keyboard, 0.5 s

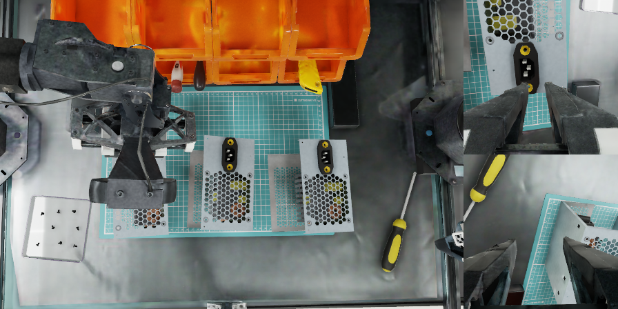R 321 574 -25, -34 93 -16, -89 -37 -26, 39. L -131 590 100, -23 95 -22, -97 -24 -2, 13. Camera 806, 2 99 16, 100 -2 0

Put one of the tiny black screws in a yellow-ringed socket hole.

L> a29 f2 s22 e20 l5 x1
